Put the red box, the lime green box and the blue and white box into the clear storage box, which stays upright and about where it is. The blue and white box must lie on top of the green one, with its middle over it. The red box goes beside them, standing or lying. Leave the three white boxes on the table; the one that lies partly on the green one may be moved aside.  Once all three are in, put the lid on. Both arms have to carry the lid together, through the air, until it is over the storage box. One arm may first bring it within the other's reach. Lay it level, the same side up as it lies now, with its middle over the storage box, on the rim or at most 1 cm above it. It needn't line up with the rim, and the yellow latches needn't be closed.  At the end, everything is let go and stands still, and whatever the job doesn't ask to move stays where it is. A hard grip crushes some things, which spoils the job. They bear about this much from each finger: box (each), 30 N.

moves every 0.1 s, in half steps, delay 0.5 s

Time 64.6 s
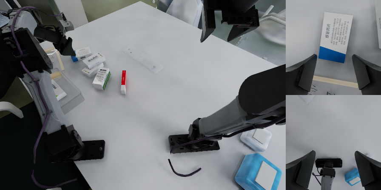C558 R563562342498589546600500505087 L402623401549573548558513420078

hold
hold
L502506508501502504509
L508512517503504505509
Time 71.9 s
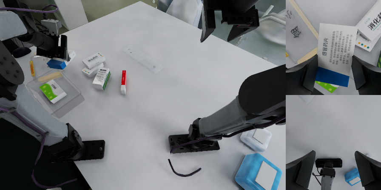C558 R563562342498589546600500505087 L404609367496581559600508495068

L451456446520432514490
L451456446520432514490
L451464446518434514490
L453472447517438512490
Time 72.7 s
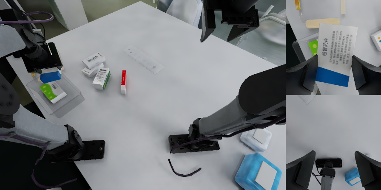C558 R563562342498589546600500505087 L398609348464580548588512545068

L468474487515474513490
L470470493516476515490
L470468497518478516490
L470468497518478516490
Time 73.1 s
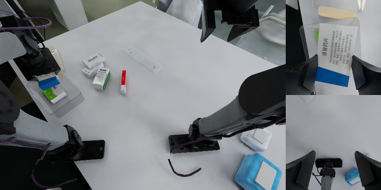C558 R563562342498589546600500505087 L395612340453580537575514565068

L470470495516480515490
L469466501518482514490
L470462505518484514490
L473462506516488515490
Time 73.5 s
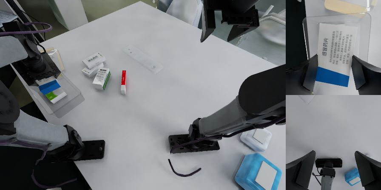C558 R563562342498589546600500505087 L394615336450580532569515571068

L473460508516490515490
L475460508516490515490
L475460508516490515490
L477464507513492513490
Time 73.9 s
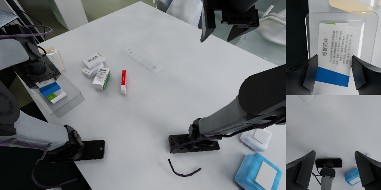C558 R563562342498589546600500505087 L393616334448580529565515575068

L485476506509494510490
L490490502503498505490
L498498500
hold
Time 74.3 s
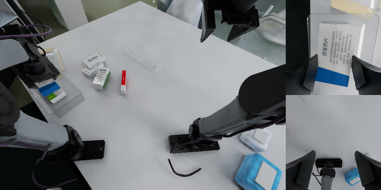C558 R563562342498589546600500505087 L392615334446579530563514576068

hold
hold
L504520499500498500490
L504538499500496502490
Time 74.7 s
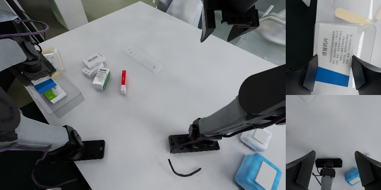C558 R563562342498589546600500505087 L390611335441574532560514579067

L504552499
L501548504
L498542511
L499538513
L500536510
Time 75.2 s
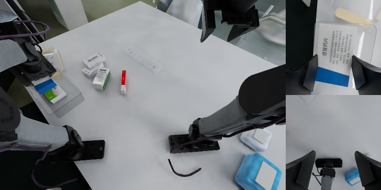C558 R563562342498589546600500505087 L390613335440574531559514579067

L502534508
L502532508
L503534505
L503536505
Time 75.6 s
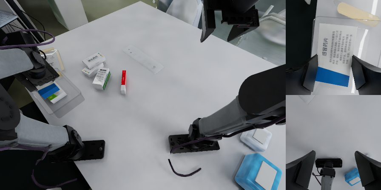C558 R563562342498589546600500505087 L390618333439573531557514581067

L503532505
L503526505
L503522503
L505520503
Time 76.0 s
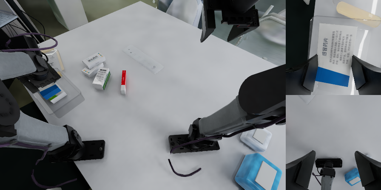C558 R563562342498589546600500505087 L389621334438572531557513581067

L506520501493500497490
L506520501493500497490
L506520501493500497490
L507516503
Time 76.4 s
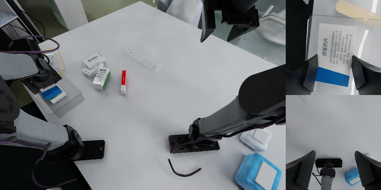C558 R563562342498589546600500505087 L389623334438572532557513581067

L505506503
hold
hold
hold
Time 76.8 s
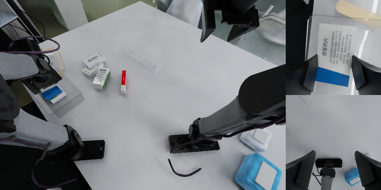C558 R563562342498589546600500505087 L389624334438572531557514581067

L498498502500500500514
L498500500500500500513
L498498500500500500510
hold
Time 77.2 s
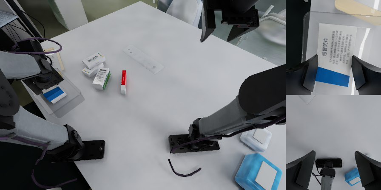C558 R563562342498589546600500505087 L390626334439573530557515581067

hold
hold
L498476502
L500454502
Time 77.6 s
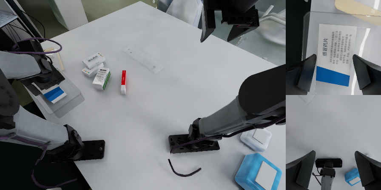C558 R563562342498589546600500505087 L390626334439573530557515581079

L500416500
L503388495
L536404494497510497500
L570438490492518494500
L589480484487522489500
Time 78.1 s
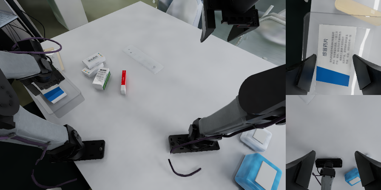C558 R563562342498589546600500505087 L390625335439573530557515581079

L594500482485524487500
L592500489487524489500
L595496495491526488500
L598496498493526487500
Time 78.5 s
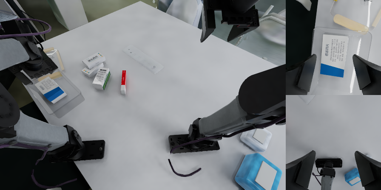C558 R563562342498589546600500505087 L390610339438571534558513580079

L598496498493526487500
L598494498495526487500
L598492500495526487500
L597492500495526487500
